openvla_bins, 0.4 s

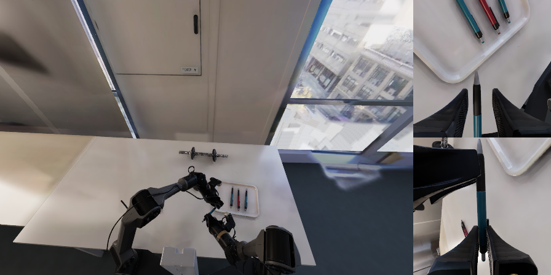R 5 410 817, -48 -18 86, 34 86 37, 9. L 53 359 852, 44 76 47, 63 12 -77, 30. Camera 952, 1 -71 -71

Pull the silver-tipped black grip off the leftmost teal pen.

128 128 128 128 128 128 0 130 131 130 127 129 128 31
